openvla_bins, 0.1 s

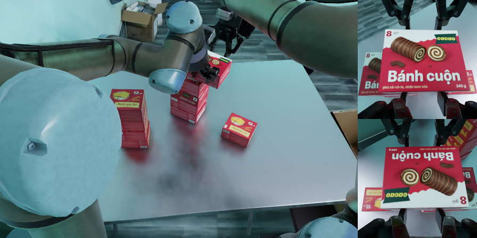R 136 -216 917, -23 83 50, -85 -42 31, 48. L 74 -138 859, 22 26 94, 85 42 -31, 48. Camera 884, 0 -61 -79

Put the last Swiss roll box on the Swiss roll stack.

124 126 129 128 128 128 141 124 126 129 127 127 127 139
